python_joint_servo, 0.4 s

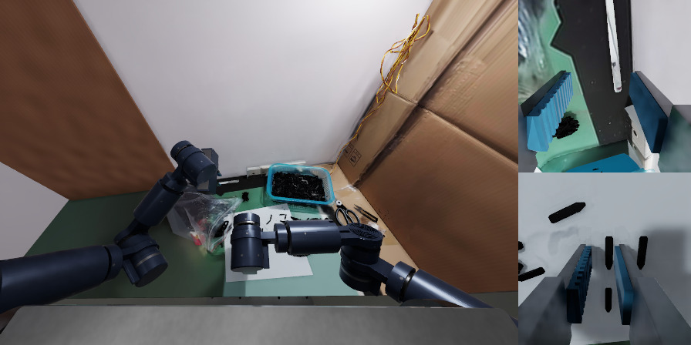R joints 142 -121 1 65 51 -94 3, 306 29 25, 1 -1 -100, -100 0 -1, 16. L joints -116 -107 132 -92 6 103 -132, 588 182 107, 37 -8 -93, 93 0 37, 39. Torso joints 551. Base. Head 0 51. Camera 154 1 703, 62 0 -78, 0 -100 0
right.servo_j([2.479, -2.106, 0.021, 1.127, 0.895, -1.648, 0.056])
right.gripper.move(0.016)
left.servo_j([-2.022, -1.863, 2.304, -1.599, 0.108, 1.794, -2.307])
left.gripper.move(0.039)
torso.move(0.551)
base.move(0.000, 0.000, 0.000)
head.move(0.000, 0.899)

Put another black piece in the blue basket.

right.servo_j([2.472, -2.106, 0.016, 1.130, 0.897, -1.647, 0.062])
left.gripper.move(0.040)
base.move(0.000, 0.000, -0.001)
head.move(0.000, 0.897)
